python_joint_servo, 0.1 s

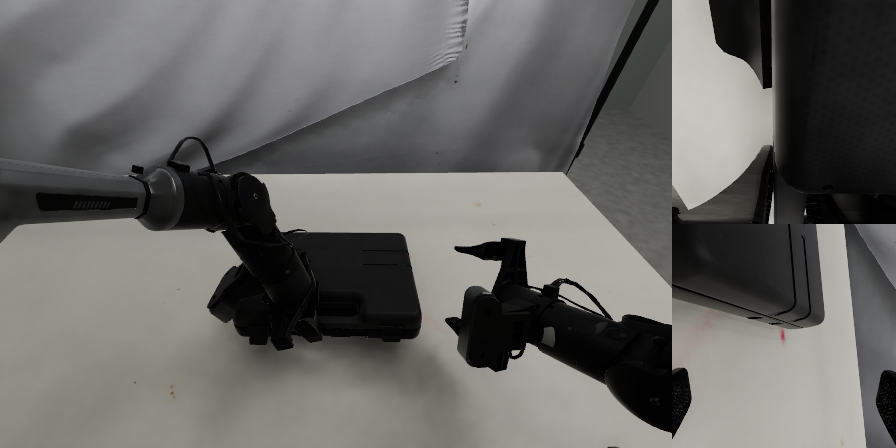R joints 20 88 -12 -21 -40 -62, 299 -182 106, 77 41 -49, 57 -11 81, 100. L joints -33 112 -71 -30 54 -104, 264 29 62, -21 -33 -92, 98 -7 -19, 14. Camera 14 -10 489, 74 1 -67, -1 -100 -2
right.servo_j([0.343, 1.532, -0.209, -0.359, -0.706, -1.074])
right.gripper.move(0.100)
left.servo_j([-0.583, 1.962, -1.243, -0.515, 0.948, -1.810])
left.gripper.move(0.014)

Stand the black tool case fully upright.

right.servo_j([0.354, 1.574, -0.227, -0.381, -0.739, -1.104])
left.servo_j([-0.574, 1.907, -1.256, -0.574, 1.034, -1.892])
left.gripper.move(0.000)
